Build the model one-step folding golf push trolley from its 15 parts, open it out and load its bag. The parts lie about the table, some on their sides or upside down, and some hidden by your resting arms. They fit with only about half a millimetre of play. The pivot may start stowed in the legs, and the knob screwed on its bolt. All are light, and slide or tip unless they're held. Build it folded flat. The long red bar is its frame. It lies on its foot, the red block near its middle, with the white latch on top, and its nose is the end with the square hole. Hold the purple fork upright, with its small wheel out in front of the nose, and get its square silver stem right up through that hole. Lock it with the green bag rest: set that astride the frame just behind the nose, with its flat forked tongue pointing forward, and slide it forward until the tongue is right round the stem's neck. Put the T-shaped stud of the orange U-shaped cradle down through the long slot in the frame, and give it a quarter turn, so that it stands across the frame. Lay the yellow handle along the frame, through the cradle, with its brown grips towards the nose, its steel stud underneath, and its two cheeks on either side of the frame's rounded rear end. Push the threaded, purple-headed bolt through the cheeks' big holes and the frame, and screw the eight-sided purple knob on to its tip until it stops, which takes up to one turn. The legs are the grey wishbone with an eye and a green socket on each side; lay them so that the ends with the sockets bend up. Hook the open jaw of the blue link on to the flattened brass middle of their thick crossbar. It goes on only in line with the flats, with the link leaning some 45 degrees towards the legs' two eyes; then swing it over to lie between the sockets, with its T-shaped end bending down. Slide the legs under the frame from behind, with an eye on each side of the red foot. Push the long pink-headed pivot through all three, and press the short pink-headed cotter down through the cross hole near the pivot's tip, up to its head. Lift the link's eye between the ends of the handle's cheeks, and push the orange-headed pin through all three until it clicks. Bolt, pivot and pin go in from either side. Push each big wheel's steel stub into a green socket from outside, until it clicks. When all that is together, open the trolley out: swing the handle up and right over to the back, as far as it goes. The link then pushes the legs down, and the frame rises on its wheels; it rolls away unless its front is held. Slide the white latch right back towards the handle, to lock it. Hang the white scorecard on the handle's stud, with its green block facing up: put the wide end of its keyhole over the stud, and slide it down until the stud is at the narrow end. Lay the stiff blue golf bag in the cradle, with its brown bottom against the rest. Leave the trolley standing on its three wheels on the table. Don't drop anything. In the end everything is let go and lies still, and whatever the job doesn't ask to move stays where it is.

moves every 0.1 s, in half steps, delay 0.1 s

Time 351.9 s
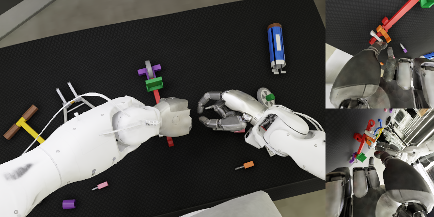C575 R529707302419556482516491402009e635663239 L509709298502596527595490529009e435619242

R536552519521490452500e497504501
R546550526521492452500e497504501
R552542533520496454500e497502501
R554538533519500456500e497502501
R553530535518500460500e497502501
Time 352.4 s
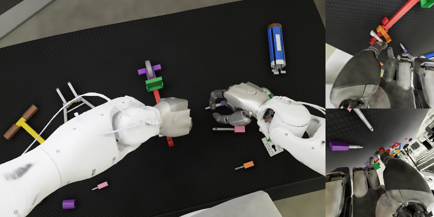C575 R542719310453588493520503402009e635664239 L509709298502596527595490529009e435619242

R553522535516502465500e497502501
R548514533514504471500e498502499
R540510526511504474500e497502501
R530506519508502482500e497502501
R515502512505500491500e500500500
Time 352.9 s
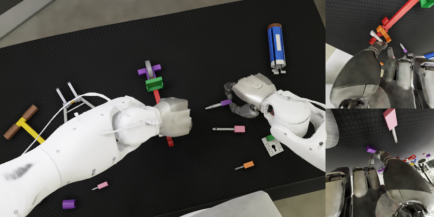C575 R554723318478597505519510402009e634664239 L509709298502596527595490529009e435619242

R503502503e499500502
hold
hold
hold
hold
R500504500500500500516
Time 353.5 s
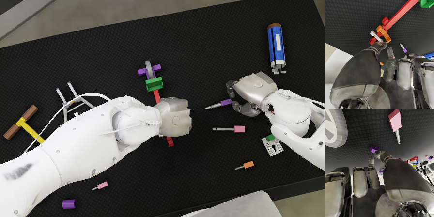C575 R554723318479598506519510402009e634664239 L509709298502596527595490529009e435619242

R500508500500500500516
R498510499500500500508
R498510499
R497510501
R497510501
